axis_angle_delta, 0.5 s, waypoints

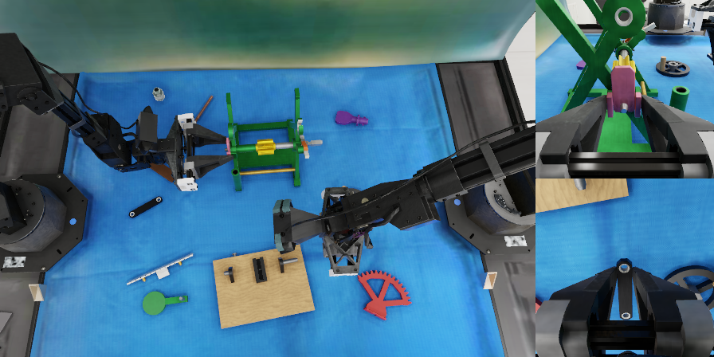R -65 -130 49, 1 1 -100, 100 1 1, 13. L 121 76 90, 5 -100 1, -100 -5 0, 30. Camera -207 3 771, 36 -1 -93, -3 -100 0

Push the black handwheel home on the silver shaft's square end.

right position: -0.8 0.0 -2.6; rotation: -0.37 0.16 -0.92 0.9; gripper: 0.1
left position: -0.1 0.1 0.0; rotation: 0.51 0.82 0.26 0.4; gripper: 2.4
